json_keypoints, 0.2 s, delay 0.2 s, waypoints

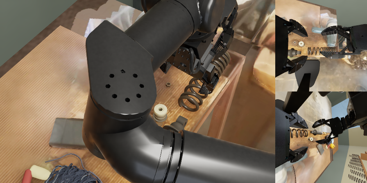R 371 -120 139, 1 84 -54, 100 -4 -4, 83. L 352 -47 124, 20 -30 -93, -98 -6 -19, 85. Camera 83 561 885, 35 -53 -78, -84 -55 0
{"right": {"points": [370.3, -220.9, 203.4, 319.9, -117.7, 141.2, 422.8, -121.6, 136.9]}, "left": {"points": [328.4, -11.0, 236.2, 300.6, -50.0, 114.3, 403.6, -43.7, 134.1]}}

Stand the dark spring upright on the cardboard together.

{"right": {"points": [362.2, -244.4, 203.4, 311.0, -141.2, 141.6, 414.8, -145.1, 136.5]}, "left": {"points": [323.5, -34.6, 232.0, 296.1, -70.6, 108.9, 399.6, -64.7, 129.5]}}
